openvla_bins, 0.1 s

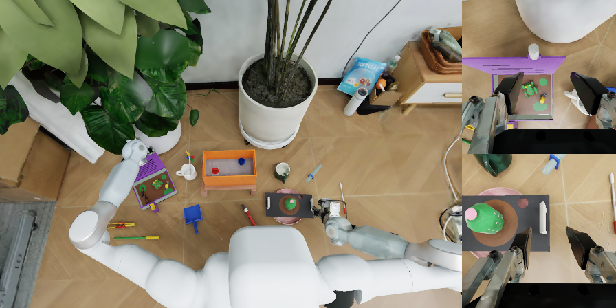R 448 274 1313, 4 -10 99, 100 3 -3, 44. L -442 2 1325, -17 3 98, 89 -43 17, 60. Camera 1506, -2 -41 -91

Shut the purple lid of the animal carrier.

128 128 128 128 128 128 113 126 127 129 128 128 128 154
